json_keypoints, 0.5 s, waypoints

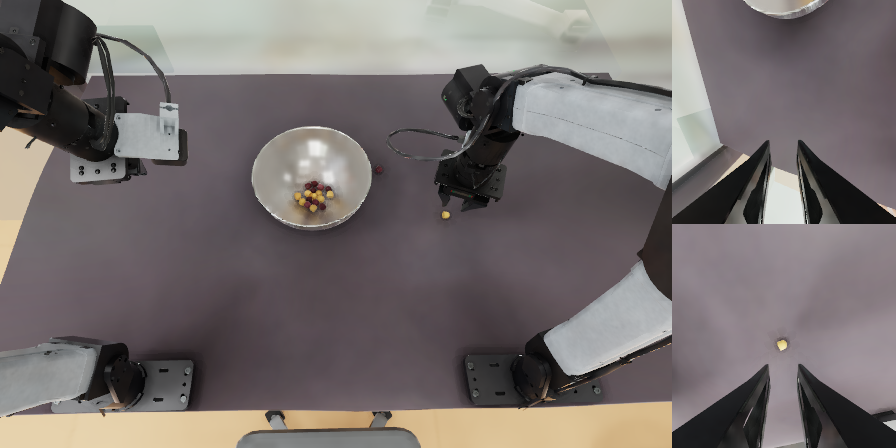R 287 -224 64, -2 0 -100, -35 -94 1, 31. L 287 272 193, 34 -2 -94, -94 -8 -34, 29. Camera -33 -2 617, 45 -2 -89, -2 -100 1
{"right": {"points": [288.7, -223.9, 183.8, 295.6, -200.0, 63.6, 277.9, -248.0, 64.0]}, "left": {"points": [245.5, 274.7, 305.2, 263.6, 270.3, 184.1, 309.9, 274.0, 200.9]}}

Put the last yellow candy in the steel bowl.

{"right": {"points": [288.0, -223.0, 183.7, 294.6, -199.7, 63.5, 277.4, -246.5, 63.9]}, "left": {"points": [236.2, 288.3, 319.8, 257.8, 282.6, 199.3, 304.1, 285.9, 217.8]}}
